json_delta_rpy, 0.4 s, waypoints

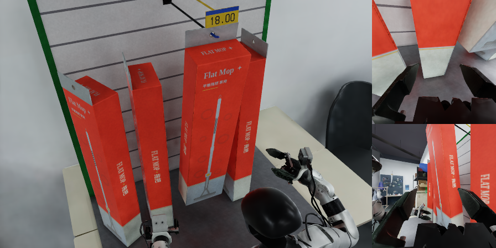R 251 -159 370, 32 78 54, 93 -37 0, 81. L 354 192 120, 91 -34 -24, -34 -94 3, 81. Camera -360 359 1104, 74 -28 -61, -38 -93 -3

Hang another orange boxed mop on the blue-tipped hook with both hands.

{"right": {"position": {"x": 0.0, "y": -2.2, "z": 0.5}, "rotation": {"roll": 0.9, "pitch": 0.4, "yaw": -0.5}}, "left": {"position": {"x": 1.0, "y": 4.5, "z": -11.5}, "rotation": {"roll": 2.0, "pitch": 1.0, "yaw": 1.6}, "grip": 1.00}}
